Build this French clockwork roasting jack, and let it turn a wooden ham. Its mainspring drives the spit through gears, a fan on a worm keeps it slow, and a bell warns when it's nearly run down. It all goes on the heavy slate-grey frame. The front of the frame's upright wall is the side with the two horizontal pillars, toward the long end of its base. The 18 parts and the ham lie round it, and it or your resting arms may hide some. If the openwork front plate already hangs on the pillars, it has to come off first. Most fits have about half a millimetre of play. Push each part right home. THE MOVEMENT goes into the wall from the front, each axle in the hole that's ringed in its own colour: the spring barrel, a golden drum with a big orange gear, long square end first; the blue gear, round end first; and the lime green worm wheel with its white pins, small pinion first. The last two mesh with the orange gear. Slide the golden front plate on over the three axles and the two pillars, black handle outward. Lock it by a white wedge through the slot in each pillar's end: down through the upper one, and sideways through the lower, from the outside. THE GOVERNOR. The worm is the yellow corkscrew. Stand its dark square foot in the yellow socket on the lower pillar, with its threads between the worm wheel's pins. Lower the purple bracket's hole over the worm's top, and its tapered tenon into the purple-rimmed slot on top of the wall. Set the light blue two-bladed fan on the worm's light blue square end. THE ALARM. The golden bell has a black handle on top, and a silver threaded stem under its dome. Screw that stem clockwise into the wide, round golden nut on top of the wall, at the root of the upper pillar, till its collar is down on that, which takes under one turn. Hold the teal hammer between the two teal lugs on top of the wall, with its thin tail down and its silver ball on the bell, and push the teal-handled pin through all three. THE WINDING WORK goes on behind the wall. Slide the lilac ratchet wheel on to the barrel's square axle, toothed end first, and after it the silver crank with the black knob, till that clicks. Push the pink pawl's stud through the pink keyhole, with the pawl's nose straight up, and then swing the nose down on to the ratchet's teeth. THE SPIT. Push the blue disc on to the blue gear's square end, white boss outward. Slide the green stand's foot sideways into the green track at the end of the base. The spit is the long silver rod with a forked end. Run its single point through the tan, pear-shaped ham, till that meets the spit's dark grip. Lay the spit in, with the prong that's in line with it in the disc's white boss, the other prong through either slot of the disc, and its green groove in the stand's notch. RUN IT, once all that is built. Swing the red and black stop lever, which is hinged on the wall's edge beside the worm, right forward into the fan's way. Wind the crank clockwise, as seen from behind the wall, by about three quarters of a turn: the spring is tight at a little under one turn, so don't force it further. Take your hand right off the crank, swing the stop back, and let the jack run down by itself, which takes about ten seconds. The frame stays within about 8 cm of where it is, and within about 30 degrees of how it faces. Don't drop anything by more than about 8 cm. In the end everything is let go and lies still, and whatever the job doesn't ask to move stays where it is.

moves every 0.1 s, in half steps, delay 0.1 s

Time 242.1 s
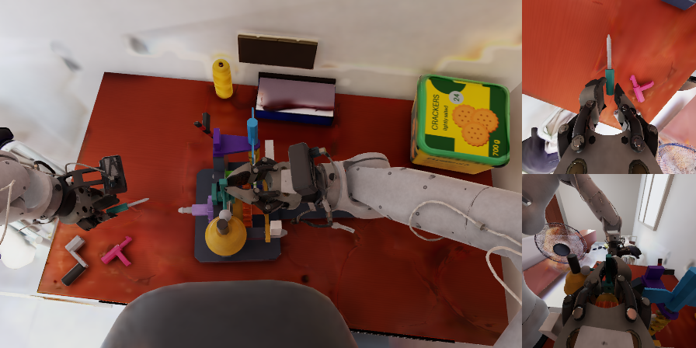C568 R487646307402482494495498600009e589604270 L427695308535593510532499405013e399579249

L534460498506510499490
L532462497506510501490
L542452493506512501490
L552440494508514501490
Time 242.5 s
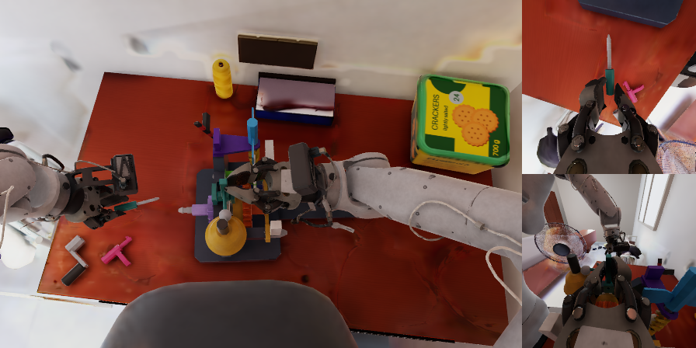C568 R487646307402482494495498600009e589604270 L435687307535593511524503403013e400574244

L532460497506510501490
L532462495506510501490
L542454493506512501490
L552440494508514501490
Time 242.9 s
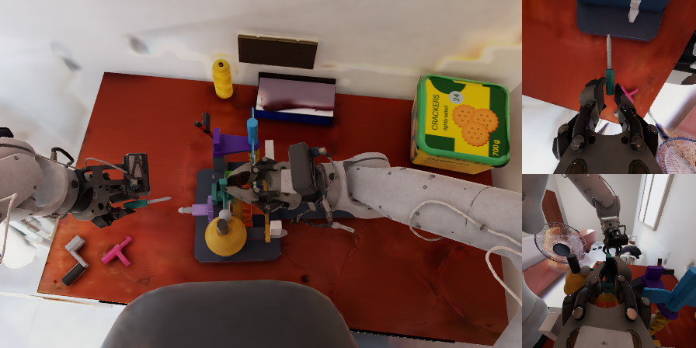C568 R487646307402482494495498600009e589604270 L442678305535593513516507402013e404570239

L532460497506510501490e502490478
L530464497506510501490e498492480
L536462494506510501490
L538456496506510501490
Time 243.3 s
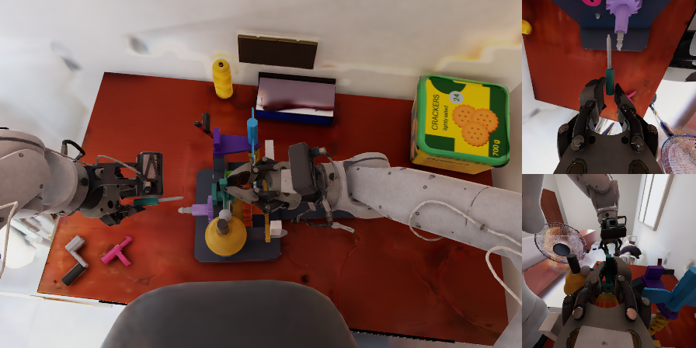C568 R487646307402482494495498600009e589604270 L449670304535593514509511401013e406567235

L530466495504508502490
L522472498504506502490
L512484499
L514490498502502500490e496500496
